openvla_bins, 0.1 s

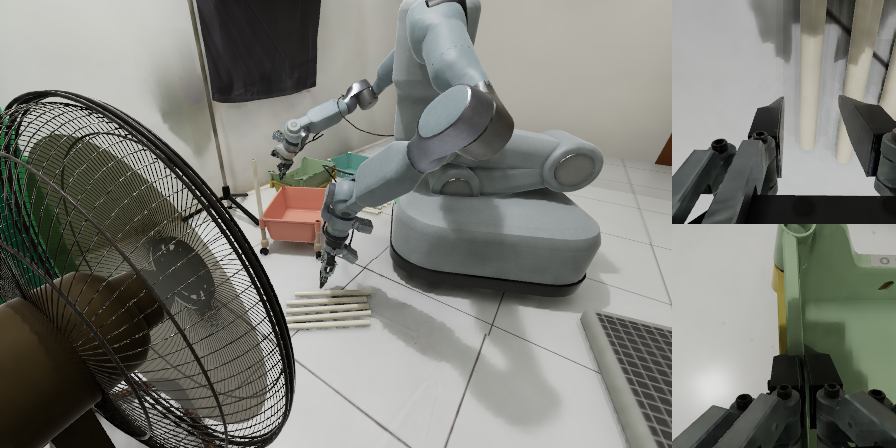R -275 -227 1458, -33 58 74, 52 -54 66, 3. L -45 179 900, -26 84 47, 5 50 -87, 35. Camera 657, 0 -87 -50

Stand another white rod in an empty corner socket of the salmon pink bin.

129 125 128 128 128 128 0 127 133 129 128 127 128 85
